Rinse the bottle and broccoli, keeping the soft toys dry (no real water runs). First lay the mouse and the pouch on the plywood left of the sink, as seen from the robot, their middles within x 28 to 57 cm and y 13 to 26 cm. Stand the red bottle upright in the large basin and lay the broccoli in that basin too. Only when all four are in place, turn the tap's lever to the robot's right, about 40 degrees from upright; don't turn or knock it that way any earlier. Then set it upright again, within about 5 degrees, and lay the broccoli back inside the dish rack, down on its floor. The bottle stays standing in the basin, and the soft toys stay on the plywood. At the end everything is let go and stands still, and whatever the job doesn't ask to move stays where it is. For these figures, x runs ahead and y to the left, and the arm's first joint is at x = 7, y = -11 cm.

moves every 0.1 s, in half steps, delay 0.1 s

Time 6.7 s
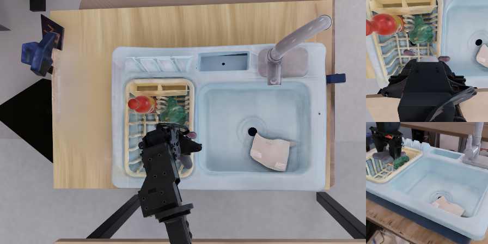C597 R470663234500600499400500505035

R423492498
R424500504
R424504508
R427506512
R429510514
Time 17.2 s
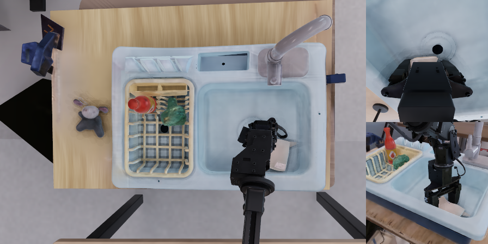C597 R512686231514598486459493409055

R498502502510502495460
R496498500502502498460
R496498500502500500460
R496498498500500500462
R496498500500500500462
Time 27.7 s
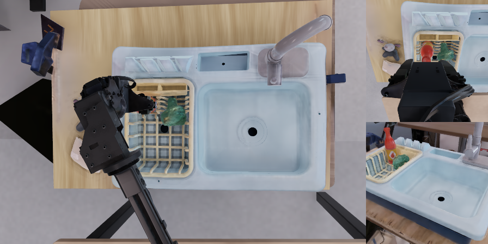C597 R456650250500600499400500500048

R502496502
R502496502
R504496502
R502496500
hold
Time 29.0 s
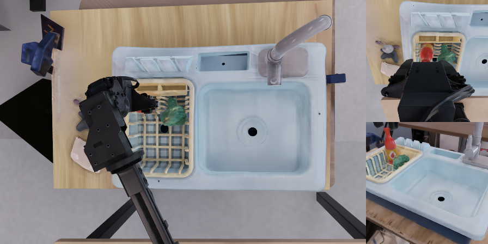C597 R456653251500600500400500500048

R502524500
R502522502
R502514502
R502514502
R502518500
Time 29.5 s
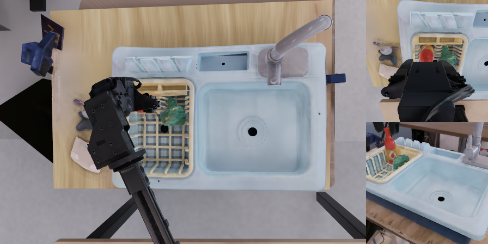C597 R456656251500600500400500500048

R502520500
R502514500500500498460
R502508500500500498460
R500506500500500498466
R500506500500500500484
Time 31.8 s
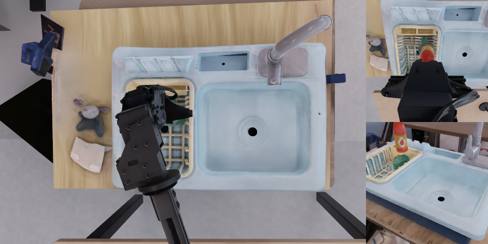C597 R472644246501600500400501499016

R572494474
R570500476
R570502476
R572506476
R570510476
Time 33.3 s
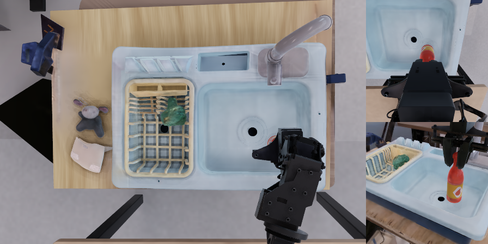C597 R519657232501600500400501499015

R515514494
R506514497
R504518498
R504518498
R504516498
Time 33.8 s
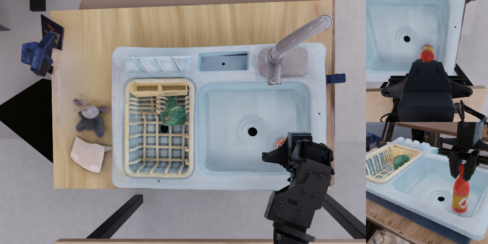C597 R521660231501600501400501499015

R502510500
R500510500
R498512500
R498516500
R498514500
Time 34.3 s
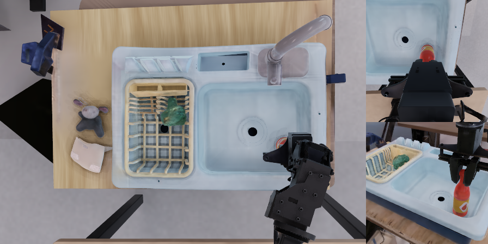C597 R522663230502600501400502499015

R498506500
hold
R498502500498500500521
R498502500498500500521
R500500500500500502517
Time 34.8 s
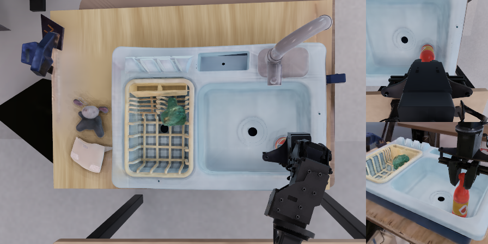C597 R522664230501600501400501499033

hold
hold
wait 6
R498476500
R498454500
R488438501505488491508
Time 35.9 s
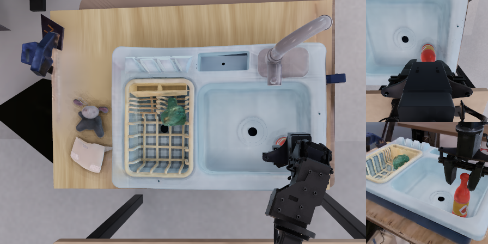C597 R521662230500600499400500499035

R480430502510474485508
R464438500514468480509
R446450500514466480505
R434466499514464480507
R429476498514464480505
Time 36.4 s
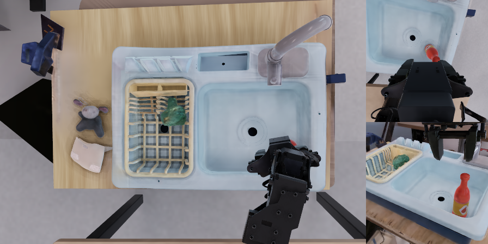C597 R514650230511599508403512480047

R425488496512464483507
R425492498512466483505
R426498500512466483500
R424500502514464482500
R426506502512466483500
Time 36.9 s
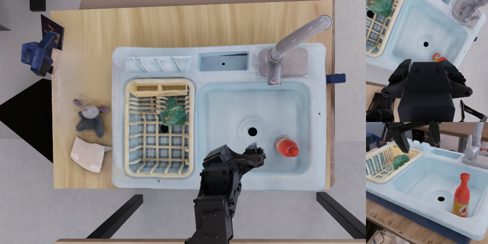C597 R496649230523595523418532452055

R424508502512464483500
R426512504512464483500
R426518506512464483500
R428524508512466483500
R431528510510466483500
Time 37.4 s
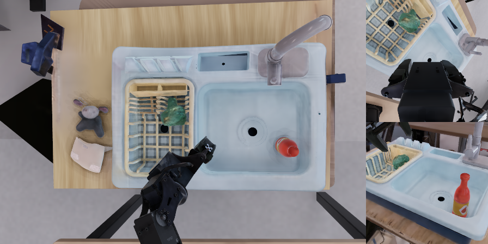C597 R480651231527587542440549437055

R435536513510464483500
R441540514510466483500
R462528506505480489500
R475528509503484492500
R480528516507482489500
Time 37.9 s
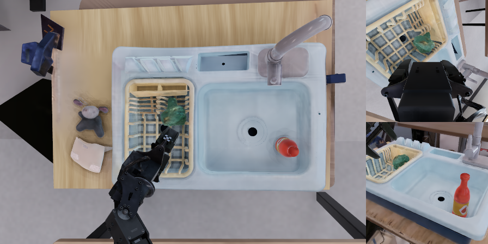C597 R469658235526580554462560430055

R479530514507482489500
R487520505504488496500
R495516507502492496500
R497516510504490496500
R499516510504490496500
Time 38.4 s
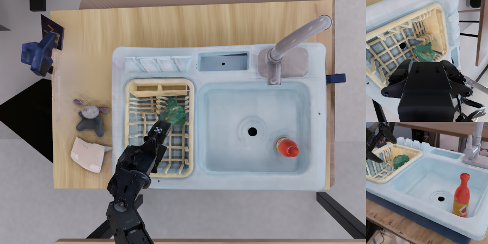C597 R466663238525577559472564428055

R501514508504492496500
R500508504502496496500
R503510506
R503512508
R503512510502500500500
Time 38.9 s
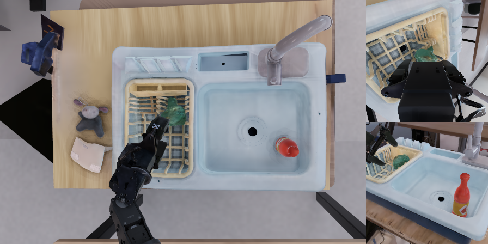C597 R466666239524576561478565427055

R503506508
R502504504
hold
hold
hold
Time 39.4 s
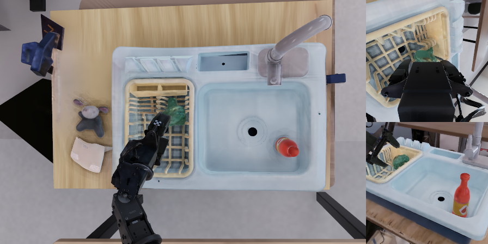C597 R466667240524575561478566428055

hold
hold
R505516510
R508526519502498500500
R508522515
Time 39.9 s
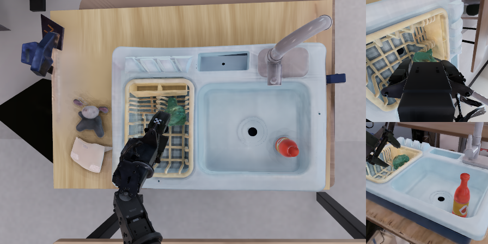C597 R466669242523575562478567429055

R507518513
R505516513
R505516513
R505512513
R503504510
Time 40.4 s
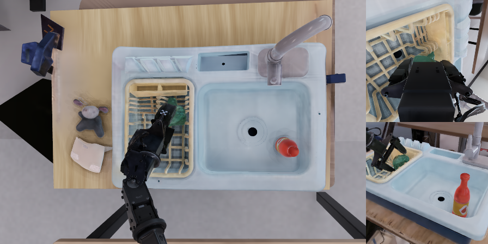C597 R468674245524575562479566428055

R501504510
R501506510
R503510510
R503508508
R501502506500500500460
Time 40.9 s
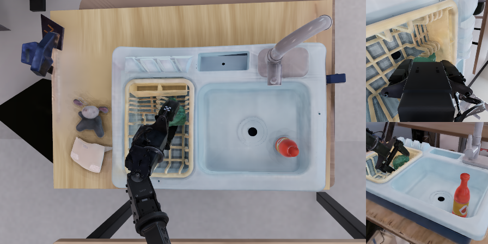C597 R469676247524575562480566428055

R498500502500500500460
R498500502500500500460
R498500502500500502460
R498500502500500500460
hold
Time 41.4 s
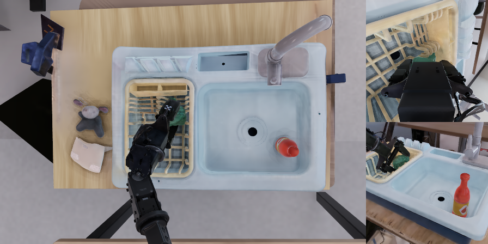C597 R469676247524575562480566428052

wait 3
R500486500
R500472498
R502452498500504504490
R502432500501506508490
R516428498502518514490
R530430497502528520490
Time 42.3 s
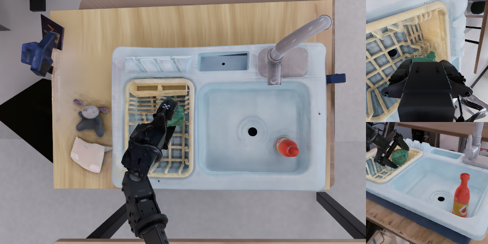C597 R469668247524578558473563427052

R550448497500530522490
R562460497499530524490
R572480496498532522490
R576492496500532520490
R570512492498532522490
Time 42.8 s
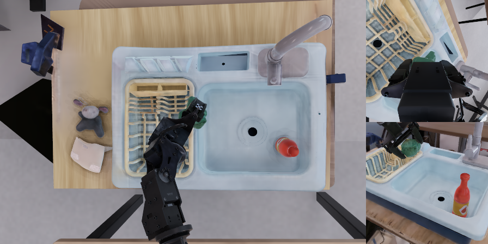C597 R481662247523583550445554436052

R563526491496532523490
R555542490496530521490
R545550491496530521490
R527534491495520513490
R517532492495516511490
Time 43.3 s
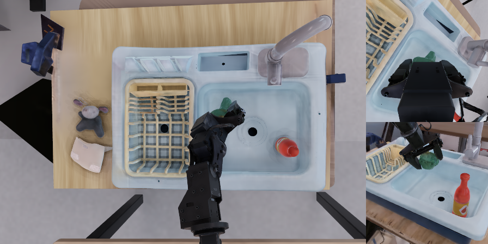C597 R495669246519588543422540452052

R511536493498516514490
R513538493497516512490
R511522493499512506490
R505516493498508504490
R502516496499508506490
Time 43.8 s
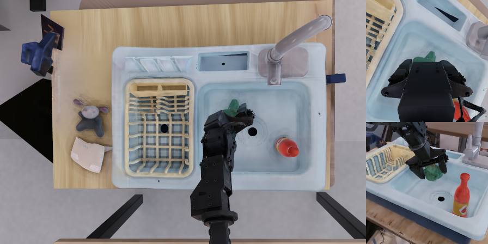C597 R497675246516590541414533460052

R501518494499508506490
R501518494499506506490
R501510494
R502510496
R500512496
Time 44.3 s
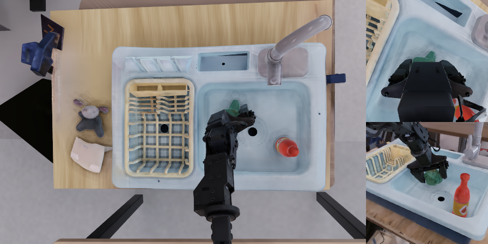C597 R497679246514591539412530463052

R499516494
R501510494
R501504494
R499502494
R500502496500502500514
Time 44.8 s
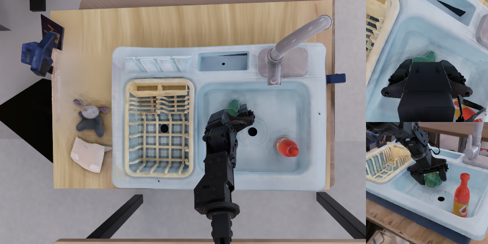C597 R497681246514591539411529464052

R502502496
R501502494
hold
hold
hold
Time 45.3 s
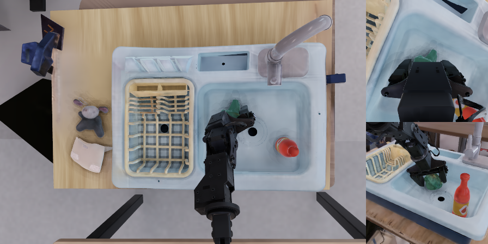C597 R497682245514591539411529464055

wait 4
R495476494
R491454487
R492434483
R496422486
R501420492507504505500
R508420499513510511500
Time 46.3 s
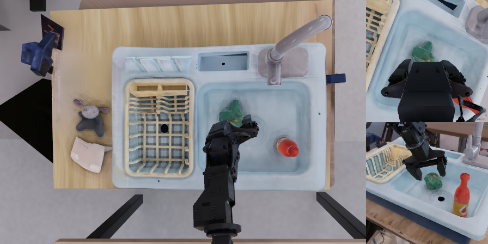C597 R498669241515592537410528467055

R518422502518514514500
R525422503518516516500
R529424507518518516491
R529426511518518516491
R534434520516518514487
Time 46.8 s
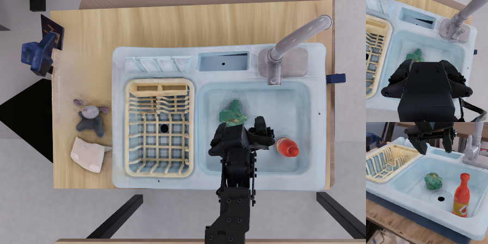C597 R503652242508587548403518484048

R539438528516518514491
R536458536514516515488
R532476537511512511491
R524488532507508509495
R512494519503504506500
